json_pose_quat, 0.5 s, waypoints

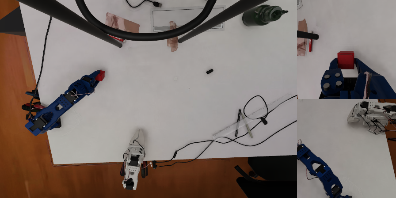R 239 205 60, 38 32 -87, -17 -90 -40, 31. Camera 448 292 767, 0 -25 -97, 100 0 0
{"arm": {"position": [0.239, 0.205, 0.060], "rotation": [0.187, -0.959, 0.123, -0.172], "gripper": 0.031}}

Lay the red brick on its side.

{"arm": {"position": [0.238, 0.198, 0.061], "rotation": [0.252, -0.916, 0.262, -0.172], "gripper": 0.000}}
